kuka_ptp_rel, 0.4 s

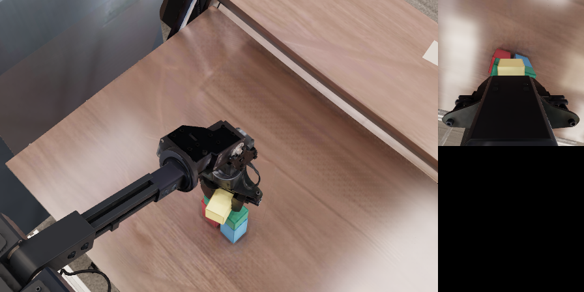R joints 3 -8 29 0 68 -17, 251 13 112, 0 -1 -100, 35 -93 1, 28. Camera 52 -195 829, 30 34 -89, 74 -67 0

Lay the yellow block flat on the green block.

PTP_REL {A1 -0.06, A2 -0.07, A3 -0.09, A4 0.01, A5 0.17, A6 -0.07}
GRIP(17.7)
